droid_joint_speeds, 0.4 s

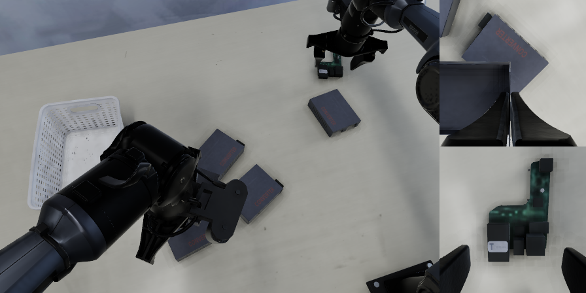R joints -5 137 -111 -2 61 15, 505 -373 49, 18 -6 -98, -36 -93 0, 76. L joints -50 98 -72 -2 67 78, 214 47 130, 0 -2 -100, -81 58 -2, 1. Camera 66 21 620, 45 -12 -88, -25 -97 0

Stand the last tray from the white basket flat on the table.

[0.01, 0.08, 0.15, -0.06, -0.21, 0.01, 0.24, -0.67, 0.49, -0.30, 0.01, -0.11, 0.16, 1.00]
